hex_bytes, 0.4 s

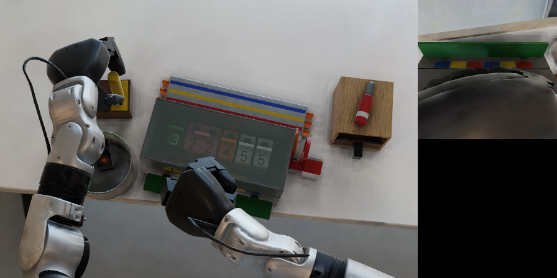R -9 938 220, 10 91 40, -97 0 24, 18, tips -30 64 135, -25 85 122, -56 38 53. L -139 919 373, 52 86 0, 0 -1 100, 33, tips 29 62 128, 31 102 125, 58 42 50. Camera 1020, 0 95 30, 100 0 0

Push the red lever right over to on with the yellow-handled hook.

80F7FD80D7FD8077FBFFF800800800800800800800800800800800800800800800B39800800800800800800800800800
